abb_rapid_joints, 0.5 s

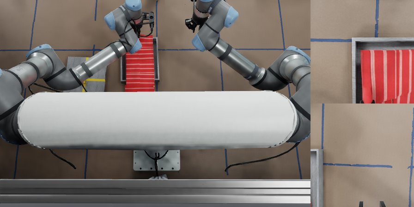R joints 55 -45 101 -115 125 43, 568 -214 302, -1 0 -100, 3 -100 0, 27. L joints -47 -147 -69 -90 -121 34, 629 102 148, -1 -1 -100, -100 -2 1, 12. Camera -155 -6 1602, 25 1 -97, -1 -100 -1
T_ROB_R: MoveAbsJ [55.3,-45.4,101.4,-114.8,124.8,43.3], vmax, fine, tool0;
T_ROB_R: g_MoveTo 27.2;
T_ROB_L: MoveAbsJ [-46.7,-146.7,-68.8,-90.4,-120.9,34.0], vmax, fine, tool0;
T_ROB_L: g_MoveTo 11.8;

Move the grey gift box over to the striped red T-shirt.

T_ROB_R: g_MoveTo 26.7;
T_ROB_L: MoveAbsJ [-45.4,-146.5,-64.1,-95.9,-119.9,32.7], vmax, fine, tool0;
T_ROB_L: g_MoveTo 0.0;
